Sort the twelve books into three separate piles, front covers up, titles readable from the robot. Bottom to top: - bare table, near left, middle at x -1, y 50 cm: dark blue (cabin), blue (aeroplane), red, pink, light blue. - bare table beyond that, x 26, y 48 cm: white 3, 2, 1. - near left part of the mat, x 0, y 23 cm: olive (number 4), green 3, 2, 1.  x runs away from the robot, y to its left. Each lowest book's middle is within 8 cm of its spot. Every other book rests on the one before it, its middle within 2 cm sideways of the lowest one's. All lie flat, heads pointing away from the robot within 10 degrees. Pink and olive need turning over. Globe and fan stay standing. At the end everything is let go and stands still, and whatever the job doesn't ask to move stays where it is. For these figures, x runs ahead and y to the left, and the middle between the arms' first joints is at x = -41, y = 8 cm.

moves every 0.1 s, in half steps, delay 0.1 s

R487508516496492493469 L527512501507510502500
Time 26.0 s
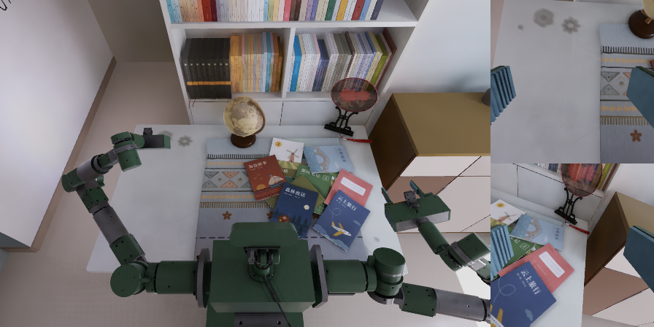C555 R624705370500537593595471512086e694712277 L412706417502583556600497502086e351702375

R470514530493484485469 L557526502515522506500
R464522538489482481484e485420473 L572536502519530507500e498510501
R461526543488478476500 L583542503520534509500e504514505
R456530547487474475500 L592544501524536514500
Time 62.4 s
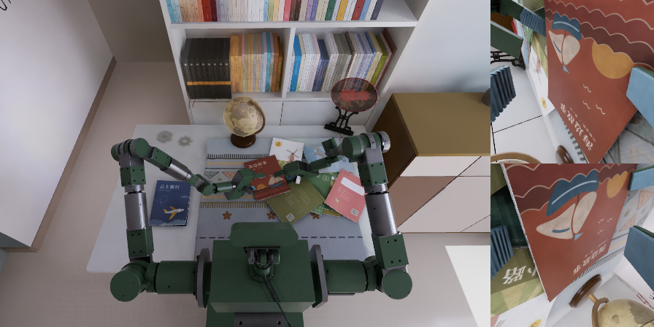C555 R538784429433572518426436479086e590657379 L512782421573552543455585474086e408676390

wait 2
R500504500 L500504500
R500506500 L500506500
R500504500 L500504500
R497502500
hold
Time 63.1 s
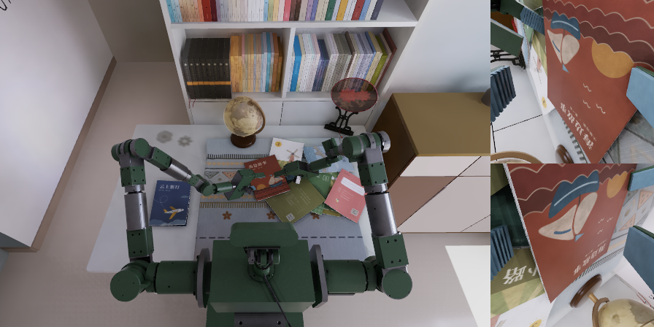C555 R538784429433572518426436480085e590657379 L512782422574552544455586474086e408676390

hold
L500504500
L500508500
L499506498
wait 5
R500500500
R497498500
R486500496
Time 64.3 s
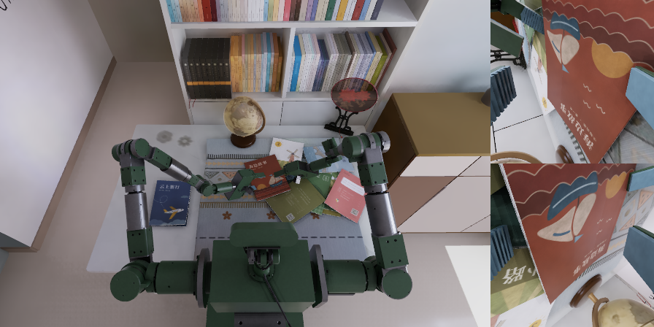C555 R538784429433572518426436479085e589657379 L512782422574551544456586474085e409677391

R475500492
R476500494
R482500494
R489498496499500506500
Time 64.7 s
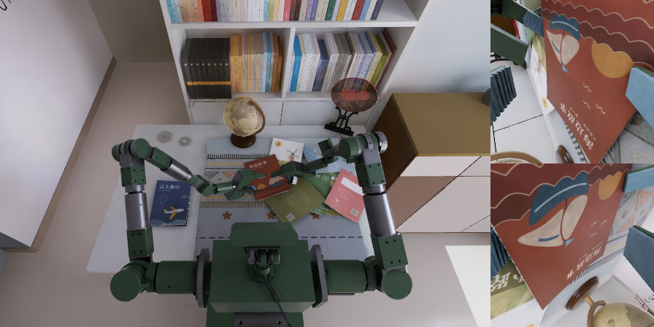C555 R534784429433572518426437479086e588657378 L512782422574551544456586474085e409677391

R496494498498500510500
R500492500496500508500
R499492498498500507500
R500492500497500513500
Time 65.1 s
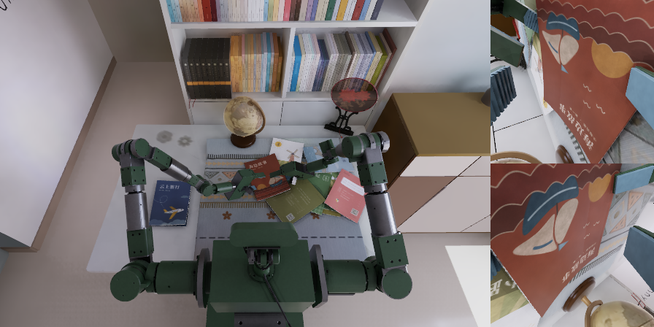C555 R533783428429569517429432480086e591658380 L512782422574551544456586474085e409677391

R500490500497500515500
R503490500494500515500
R500490500494500515500
R500490500497500515500
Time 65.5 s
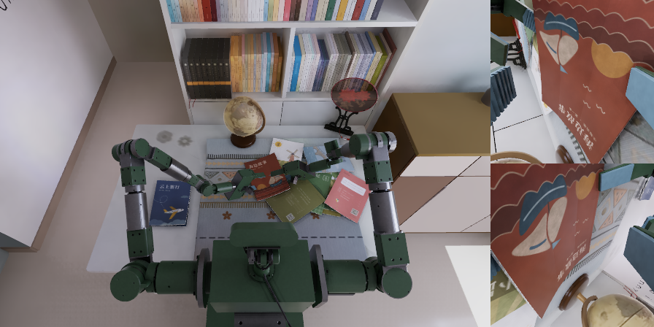C555 R533781427422560515438423483086e598661382 L512782422574551544456586474085e409677391

R503490500496500517500
R503490500496500517500 L500502500
R501490502496500517500
R500486500494500521500
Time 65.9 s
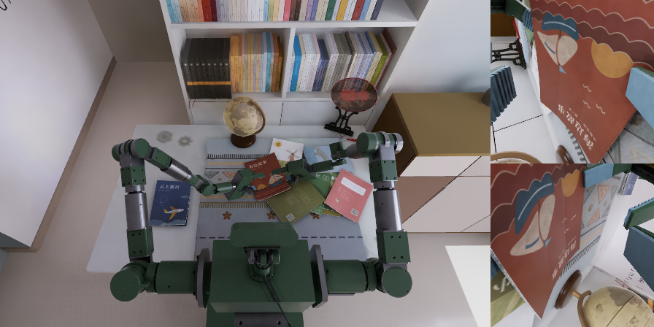C555 R533779427415551513447417485086e605665385 L512782422574551544456586474085e409677391

R497482500494500524500
R492486496496500517500
R488490495496500511500
R482494494
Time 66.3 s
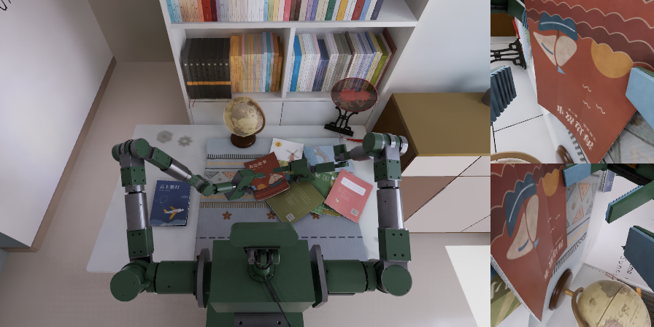C555 R532776427409540511459410488086e611671387 L512782422574551544456586474085e409677390

R481498495
R489500496500500500460 L499496498498500501469
R497502500500500500460 L499488498500500500469
R500502500500500500460 L497482500500500500485
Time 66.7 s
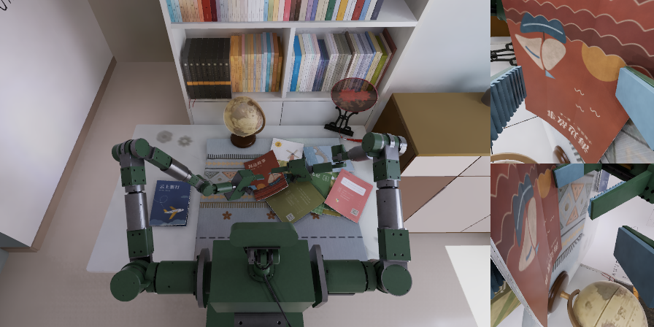C555 R529775427408538511460409489061e611671388 L512783421573553543455585473064e408676390

R502502499500500500460 L496480498
R502502499500500500462 L484478490
R501502502500500500479 L472476485
L467474483
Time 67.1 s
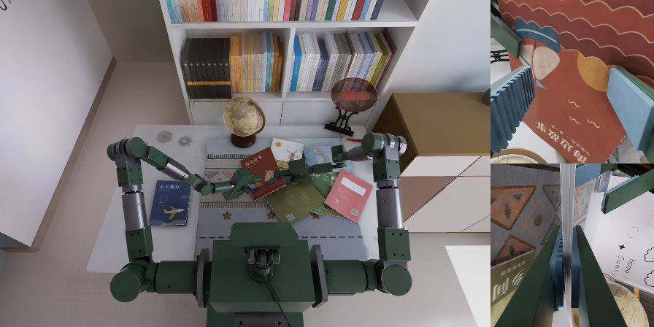C555 R529776426408539511460409489004e611671388 L509779419573553543454585473056e406673388

R503502500 L467474483
L469476484
L470476486
L484486493
